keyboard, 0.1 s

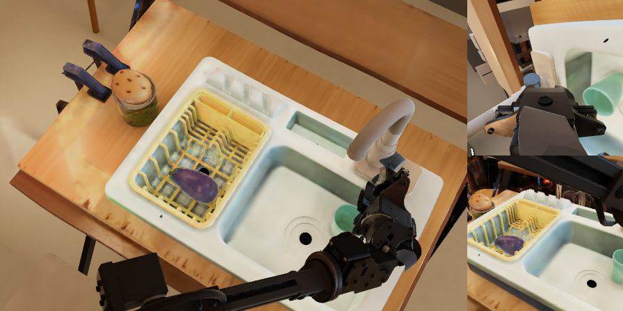R 188 693 272, 24 59 77, -49 76 -43, 26. Camera 790, 0 91 41, 100 0 0

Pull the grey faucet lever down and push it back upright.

> f1
